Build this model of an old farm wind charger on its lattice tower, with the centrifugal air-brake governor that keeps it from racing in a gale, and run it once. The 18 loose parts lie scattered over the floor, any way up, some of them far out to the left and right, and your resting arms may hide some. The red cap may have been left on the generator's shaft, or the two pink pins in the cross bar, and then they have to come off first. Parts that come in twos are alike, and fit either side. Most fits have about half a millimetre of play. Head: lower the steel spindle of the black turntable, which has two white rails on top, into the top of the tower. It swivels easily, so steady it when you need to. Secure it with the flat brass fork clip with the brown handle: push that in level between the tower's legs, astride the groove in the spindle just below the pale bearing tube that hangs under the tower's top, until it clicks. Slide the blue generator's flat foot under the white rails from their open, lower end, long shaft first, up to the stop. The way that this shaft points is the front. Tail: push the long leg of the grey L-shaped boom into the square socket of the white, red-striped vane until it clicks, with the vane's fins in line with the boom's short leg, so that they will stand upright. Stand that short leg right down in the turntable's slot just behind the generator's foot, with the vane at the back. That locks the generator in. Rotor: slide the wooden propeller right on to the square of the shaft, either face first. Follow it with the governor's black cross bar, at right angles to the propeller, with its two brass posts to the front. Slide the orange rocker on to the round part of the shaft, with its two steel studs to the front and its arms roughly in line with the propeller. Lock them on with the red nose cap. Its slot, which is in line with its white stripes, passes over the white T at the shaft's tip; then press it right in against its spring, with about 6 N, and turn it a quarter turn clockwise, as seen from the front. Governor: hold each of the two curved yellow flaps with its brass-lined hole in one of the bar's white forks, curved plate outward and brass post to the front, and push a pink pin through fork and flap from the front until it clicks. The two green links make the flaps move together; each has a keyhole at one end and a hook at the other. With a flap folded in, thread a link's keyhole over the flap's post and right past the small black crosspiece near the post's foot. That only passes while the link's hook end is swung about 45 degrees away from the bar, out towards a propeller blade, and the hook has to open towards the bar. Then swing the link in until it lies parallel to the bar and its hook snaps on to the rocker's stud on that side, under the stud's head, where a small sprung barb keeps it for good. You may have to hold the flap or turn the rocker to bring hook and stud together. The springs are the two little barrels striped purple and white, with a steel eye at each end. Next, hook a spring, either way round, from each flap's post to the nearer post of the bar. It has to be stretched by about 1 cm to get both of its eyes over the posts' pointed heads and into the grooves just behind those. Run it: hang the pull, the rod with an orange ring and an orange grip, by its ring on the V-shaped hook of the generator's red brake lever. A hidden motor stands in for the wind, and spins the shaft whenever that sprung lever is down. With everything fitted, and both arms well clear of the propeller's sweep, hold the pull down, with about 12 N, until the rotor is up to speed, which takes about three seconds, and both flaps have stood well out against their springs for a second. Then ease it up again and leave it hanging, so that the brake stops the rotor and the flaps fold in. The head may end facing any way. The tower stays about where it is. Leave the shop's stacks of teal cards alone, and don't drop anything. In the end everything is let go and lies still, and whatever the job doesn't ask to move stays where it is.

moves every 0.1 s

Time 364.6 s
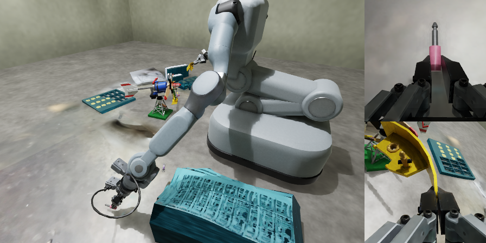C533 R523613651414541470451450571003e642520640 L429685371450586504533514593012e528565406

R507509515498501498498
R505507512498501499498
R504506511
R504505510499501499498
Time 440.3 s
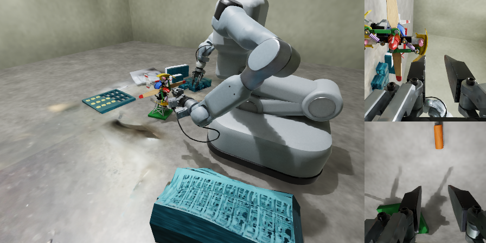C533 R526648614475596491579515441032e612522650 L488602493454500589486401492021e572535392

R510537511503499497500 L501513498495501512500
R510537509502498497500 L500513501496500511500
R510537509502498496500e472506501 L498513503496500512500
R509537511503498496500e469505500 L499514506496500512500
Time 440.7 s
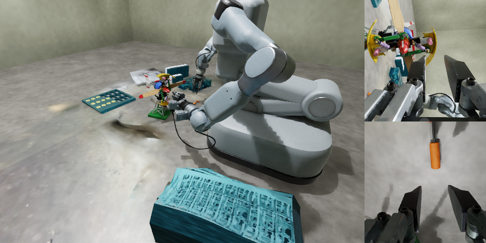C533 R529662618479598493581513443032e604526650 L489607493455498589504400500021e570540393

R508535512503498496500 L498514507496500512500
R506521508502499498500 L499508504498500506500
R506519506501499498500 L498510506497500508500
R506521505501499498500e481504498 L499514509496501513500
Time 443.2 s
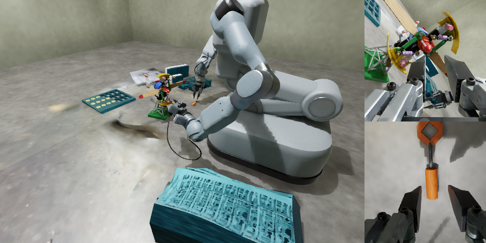C533 R532679622486599496584509446032e587529648 L488622500459493591547413514021e569559402

R495518500499501495500
R497515503
R500514501500500498500
R500513500
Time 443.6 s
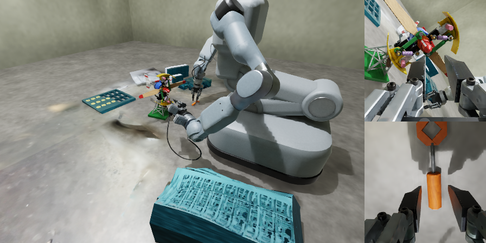C533 R530685622490599495584506445032e581534646 L488622500459493591547413514021e569559402

R499510499
R501509500
R501508499499500499500
R500505500
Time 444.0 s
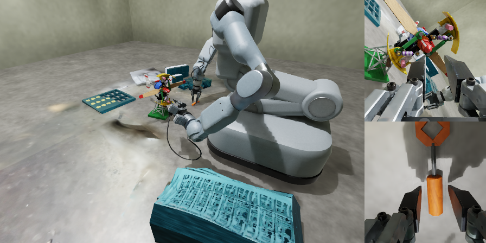C533 R530688622491599495584505446032e579536645 L488622500459493591547413514021e569559402

R500504500
R501505499
R501505498
R500504499
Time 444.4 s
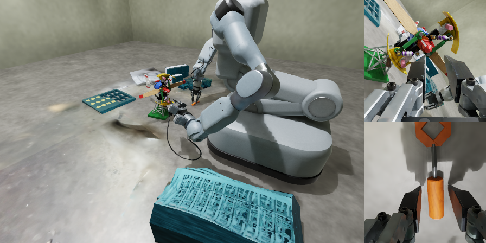C533 R530690622491599494584504446032e579537645 L488622500459493591547413514021e569559402

R500502499500501500468
R501501499500501500468
R501500499500500500479
R502500499500500500483
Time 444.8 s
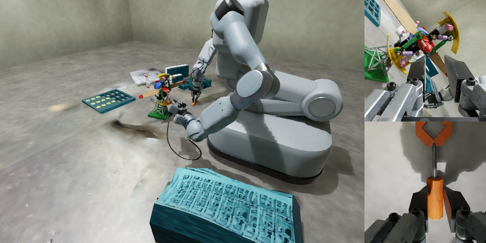C533 R529690622491599495583505445018e579537644 L488622500459493591547413514021e569559402

R502500499500500500483
R502500500500500499483
hold
hold
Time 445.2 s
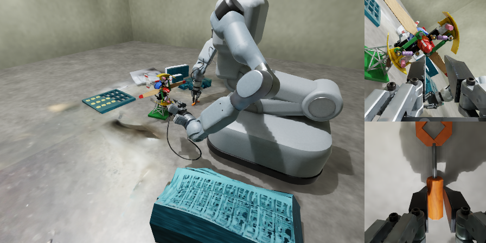C533 R530690622492599494583504445018e579537644 L488622500459493591547413514021e569559402

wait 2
R499487499
R498474498499501500490
R484478489497506503490
R473489483495512505490
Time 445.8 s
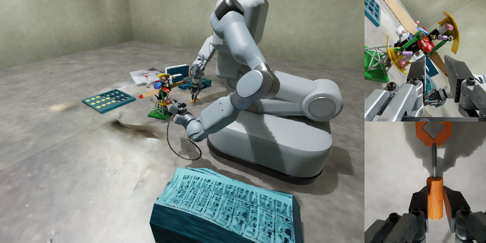C533 R526683620489599493579505439018e581534646 L488622500459493591547413514021e569559402

R475496481495510505490
R475498483495511504490
R471499483494514504490
R476499487496510504490
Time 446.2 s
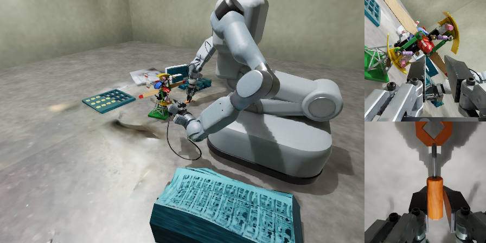C533 R515682614481598488568504427018e581538645 L488622500459493591547413514021e569559402

R477499488495511504490
R472499485493516504490
R467497484493518504490
R469497485493517503490
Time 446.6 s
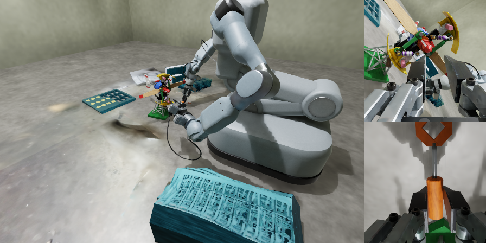C533 R506681609474595485552501415018e581542643 L488622500459493591547413514021e569559402

R472497487492517503490
R474498489492518503490
R477498491492518502490
R478498490492518501490
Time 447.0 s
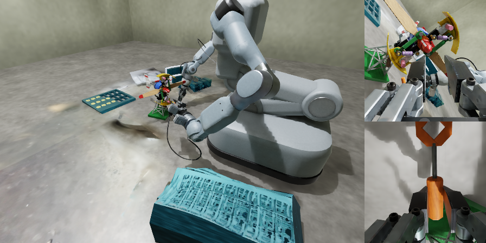C533 R494680604466592482525491404018e581548641 L488622500459493591547413514021e569559402

R479498492492518500490
R482498492491517500490
R484499494491517500490
R486500495491518499490
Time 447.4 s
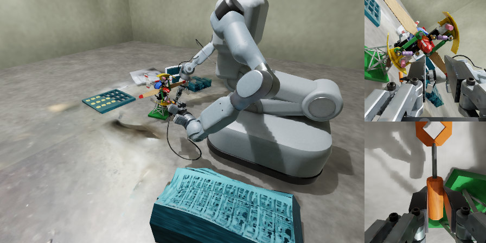C533 R487679601462590480500478402018e581553638 L488622500459493591547413514021e569559402

R488500494491517498490
R489500495491517498490
R491501495491517497490
R493501495490516497490
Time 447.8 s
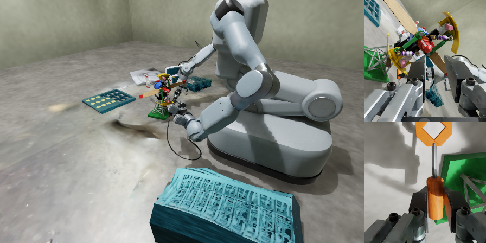C533 R483679599460589477475465410018e582557636 L488622500459493591547413514021e569559402

R495501495490516497490
R496502497490516496490
R497502495489516496490
R498502495489516496490
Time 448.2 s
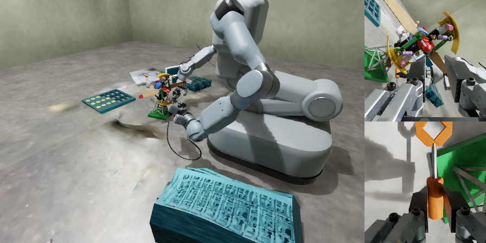C533 R482680597459587473456456422018e583560634 L488622500459493591547413514021e569559402

R501503496489515495490
R501503495488515495490
R503502495488515495490
R505503494488514494490
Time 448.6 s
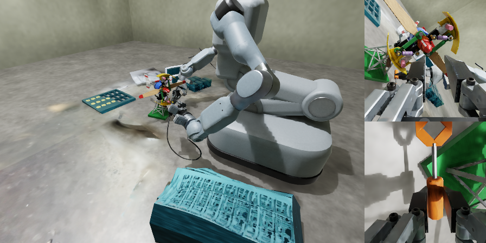C533 R483680594459585467435447445018e585564632 L488622500459493591547413514021e569559402

R507502493487513494490
R508501493487513494490
R510500492487512494490
R511499494486512494490
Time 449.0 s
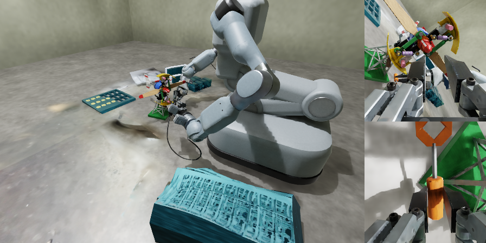C533 R485680590459581459424445466018e588566631 L488622500459493591547413514021e569559402

R511498494486512494490
R512498494486511494490
R511496493485511494490
R510495495485511494490
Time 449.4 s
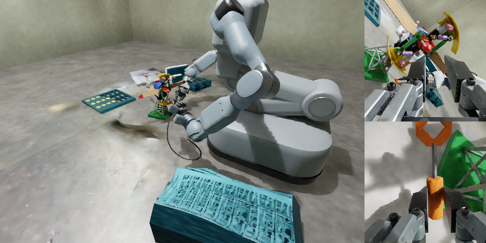C533 R490678585458573447415447495018e592568630 L488622500459493591547413514021e569559402

R509493496485511495490
R508491497485511495490
R507490498484511496490
R506488498484511496490
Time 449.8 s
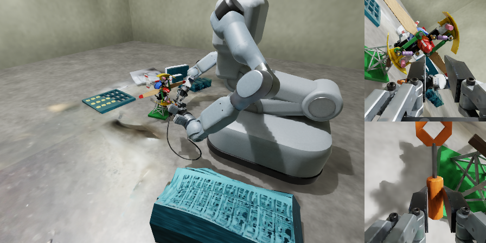C533 R492672583453562437413454520018e596569629 L488622500459493591547413514021e569559402

R506488501485511496490
R504485502485510497490
R502484504484510498490
R501483506484511499490
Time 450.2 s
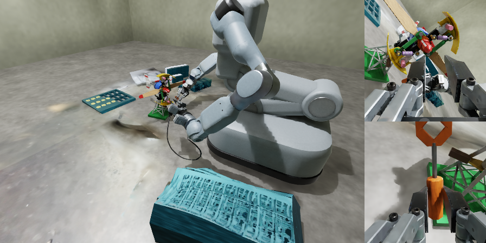C533 R492665583444548432417465543018e600570629 L488622500459493591547413514021e569559402

R502483510485511499490e516506494
R502482511485511499490e517507493
R499479515484512501490
R500479516484512501490
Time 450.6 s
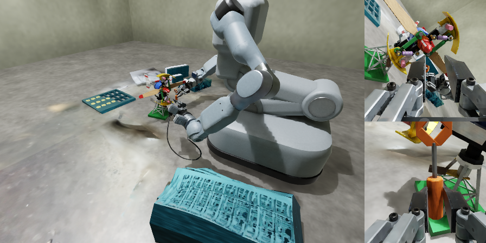C533 R491655587433531433426477563018e606572626 L488622500459493591547413514021e569559402

R501480520485511501490
R501478521485511502490
R501478525485512502490e518509488
R503478527485512503490e520511485
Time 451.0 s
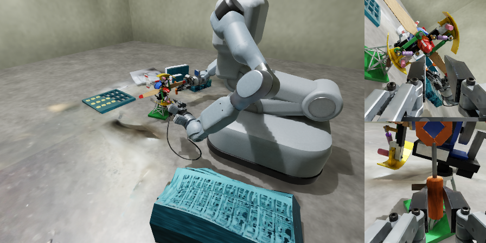C533 R491645596422514439438491578018e612574624 L488622500459493591547413514021e569559402

R501476532485514504490
R501476534486513505490
R499488519492507503490e508511486
R496501505498503500490e503513484
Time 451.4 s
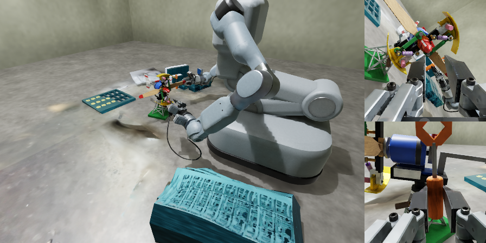C533 R491638606414502449449500586018e616576620 L488622500459493591547413514021e569559402

R492500498
R493500499
R492500498
R491500497499501501490e496511487
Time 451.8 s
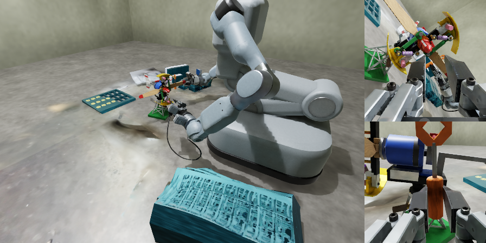C533 R488639604414501450450500586018e615579617 L488622500459493591547413514021e569559402

R494500498e498512485
R498500500
R500501503
hold
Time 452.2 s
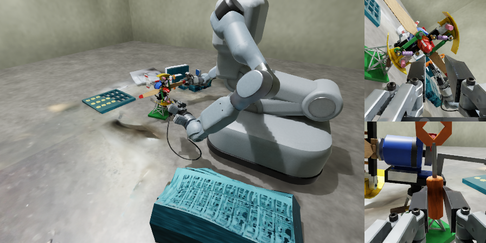C533 R487639604413500451451501587018e614582613 L488622500459493591547413514021e569559402

hold
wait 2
R500500500500502499490
R500500500501504499490
R501500499502504499490
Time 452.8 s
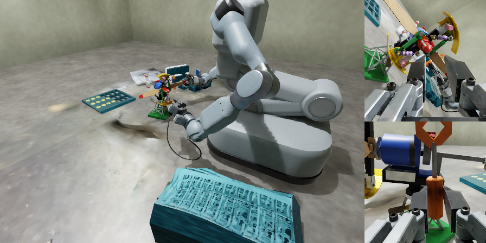C533 R487639604411502454454500589018e617582612 L488622500459493591547413514021e569559402

R500500500502505499490e514504489
R500499500501505499490e515506486
R500498501500506499490
R500499501501505499490
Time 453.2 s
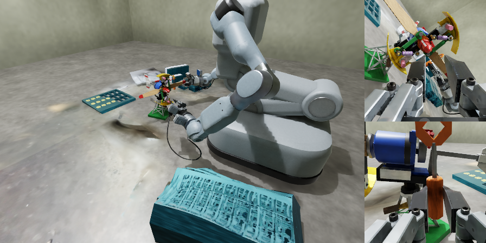C533 R486640604408504460460500592018e621583609 L488622500459493591547413514021e569559402

R500499500502505499490
R500499501501503499490e508502492
Re504503493
R497499500
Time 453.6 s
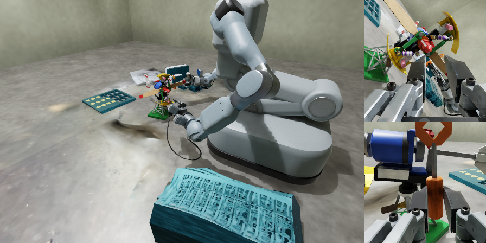C533 R486640604407505463463499593018e624584607 L488622500459493591547413514021e569559402

R495501497
R493502496
R493503497
R493503498e495508489
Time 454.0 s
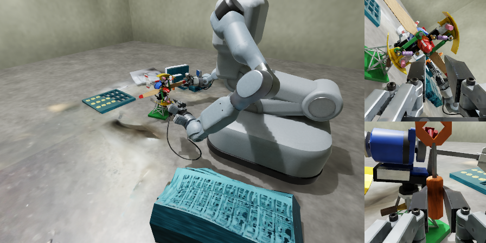C533 R484640602408505462462499593018e622585606 L488622500459493591547413514021e569559402

R493503498e495509487
R494503500
R495504498
R495505498
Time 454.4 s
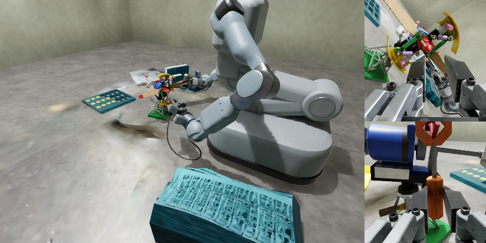C533 R482642601407505463463499593018e620587602 L488622500459493591547413514021e569559402

R496503499
R496503499e496505491
R495504499e495507489
R495505499
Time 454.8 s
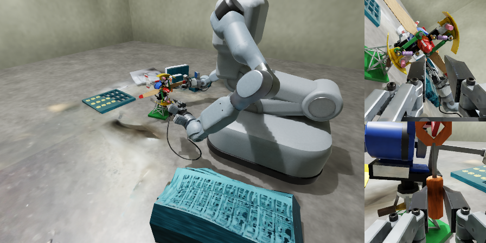C533 R481643600407505462462499593018e618589600 L488622500459493591547413514021e569559402

R497503500
R498504501
R498506501
R498507500
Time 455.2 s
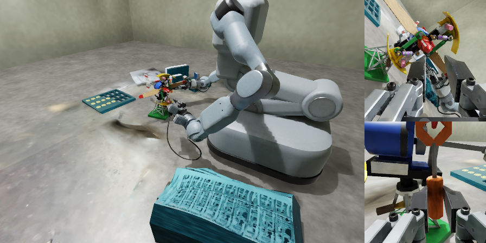C533 R480645600407505463463499593018e616590599 L488622500459493591547413514021e569559402

R498504500e497504492
R499503499e499503493
R500503500
R501503500
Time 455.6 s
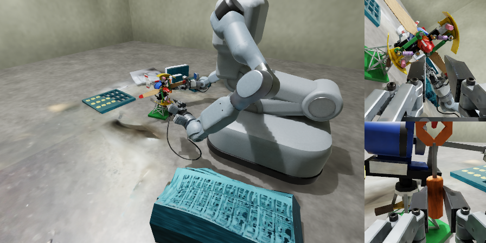C533 R479645600407505463463499593018e615591597 L488622500459493591547413514021e569559402

R501503500
R501503500
R501502500
R501502500
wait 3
R500504499
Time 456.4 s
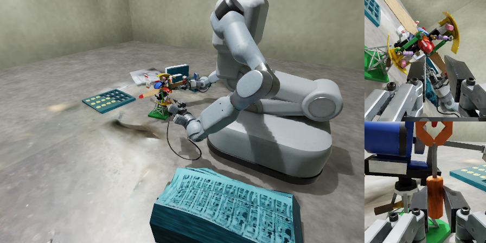C533 R479646600407505463463499593018e615591597 L488622500459493591547413514021e569559402

R500508499501500499490
R500510498
R499510498
R500511497501499499490
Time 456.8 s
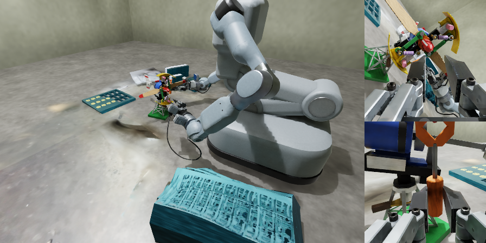C533 R478647600407505464463498593018e613591596 L488622500459493591547413514021e569559402

R501513497e493504492
R503512497e495504491
R503513498500499497490
R504515498501499497490
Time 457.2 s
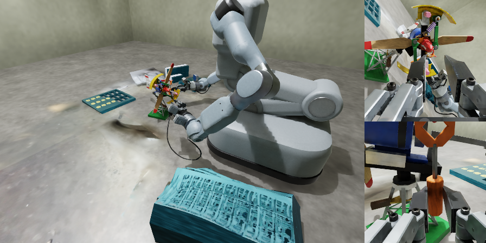C533 R478649600407505463463497593018e611592595 L488622500459493591547413514021e569559402

R503514498
R503511498
R504509498e499502495
R504508498e500502495
